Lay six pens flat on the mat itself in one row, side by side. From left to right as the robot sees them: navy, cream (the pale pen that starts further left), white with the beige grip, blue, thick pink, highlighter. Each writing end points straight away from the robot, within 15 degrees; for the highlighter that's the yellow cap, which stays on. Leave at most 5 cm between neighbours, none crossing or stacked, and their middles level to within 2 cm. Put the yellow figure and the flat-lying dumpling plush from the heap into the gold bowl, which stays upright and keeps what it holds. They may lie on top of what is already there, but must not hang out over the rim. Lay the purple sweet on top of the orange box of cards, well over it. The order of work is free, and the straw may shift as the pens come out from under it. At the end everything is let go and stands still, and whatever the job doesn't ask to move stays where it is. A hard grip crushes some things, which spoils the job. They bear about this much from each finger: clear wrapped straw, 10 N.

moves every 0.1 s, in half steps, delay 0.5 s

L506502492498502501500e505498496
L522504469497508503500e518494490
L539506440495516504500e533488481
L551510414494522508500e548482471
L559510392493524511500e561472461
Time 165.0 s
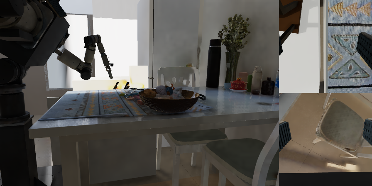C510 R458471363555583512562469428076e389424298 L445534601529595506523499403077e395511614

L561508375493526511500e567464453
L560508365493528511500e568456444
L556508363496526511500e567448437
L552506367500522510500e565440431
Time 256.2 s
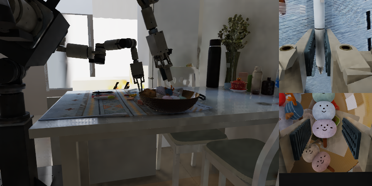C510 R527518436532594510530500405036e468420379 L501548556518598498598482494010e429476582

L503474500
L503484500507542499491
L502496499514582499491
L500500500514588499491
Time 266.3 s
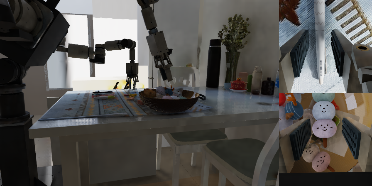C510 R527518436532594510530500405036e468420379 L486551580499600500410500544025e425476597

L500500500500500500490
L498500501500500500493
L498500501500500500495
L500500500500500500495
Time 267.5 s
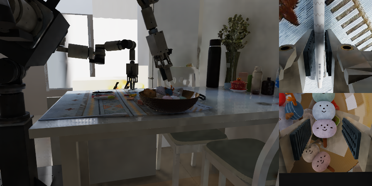C510 R527518436532594510530500405036e468420379 L486551580500600500410500544011e425477597

L503472500
L503472500
L500482500
L500482500
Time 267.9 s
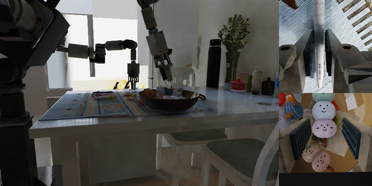C510 R527518436532594510530500405036e468420379 L488549584499600500410499544011e426475596

L500474500
L502472499
L502472499
L500482500
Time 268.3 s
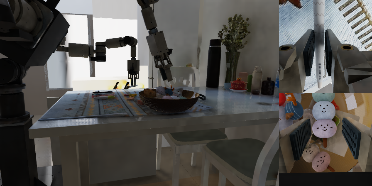C510 R527518436532594510530500405036e468420379 L488544584500600500410500544011e426472596

L500494500500460500490
L500500500500418500490
L500500500500412500490
L500500500500414500490
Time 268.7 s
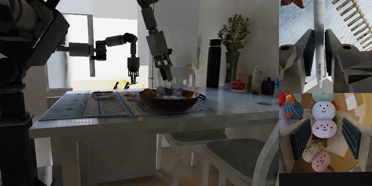C510 R527518436532594510530500405036e468420379 L488539584499600500410499544011e427470597

L502500499500414500490
L502500499500414500490
L500500500500414500490
L500500500500414500490
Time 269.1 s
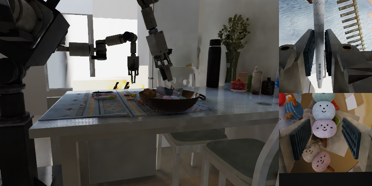C510 R527518436532594510530500405036e468420379 L488538584499600500400499495011e427469596

L500498500500412500490
L500498500500412500490
L500500500500414500490
L500500500500414500490
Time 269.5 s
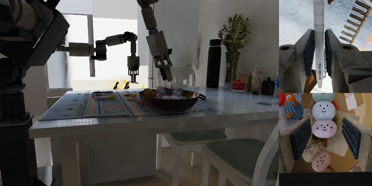C510 R527518436532594510530500405036e468420379 L488538584499600500427499432011e427470596

L500500500500454500490
hold
hold
hold
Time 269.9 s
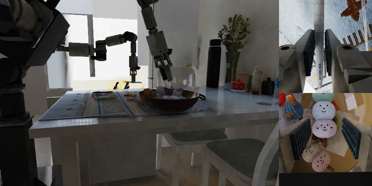C510 R527518436532594510530500405036e468420379 L488538584499600499490499401011e427470596

L499500496e498502501
L497500487e500504503
L491502474502498499490e497506505
L485504460e496508508
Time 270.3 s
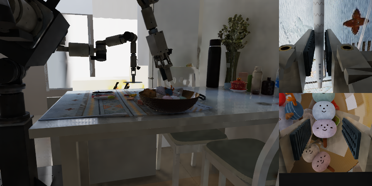C510 R527518436532594510530500405036e468420379 L488538584500600499510499400011e427471596

L479504452499498498490e496508508
L470504444499496498490e495512509
L461506439500496500490e495512507
L454508437e494512508
L444510438500496500490e493512511
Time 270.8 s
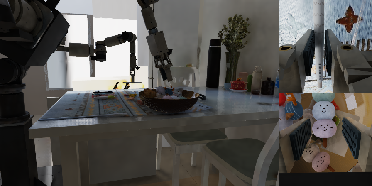C510 R527518436532594510530500405036e468420379 L486538578500600500511500401011e426472597

L433510441e492514512
L427510446500496500490e492514512
L424510451e493514511
L420508459500498500490e492514509
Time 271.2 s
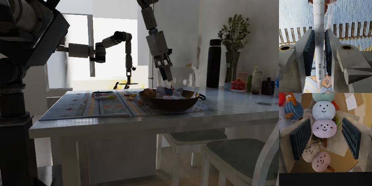C510 R527518436532594510530500405036e468420379 L478539565501600500514499401011e425475599

L421508467500496500490e492512509
L427508474501496502490e494510508
L436508482e495508507
L446506488e494508508
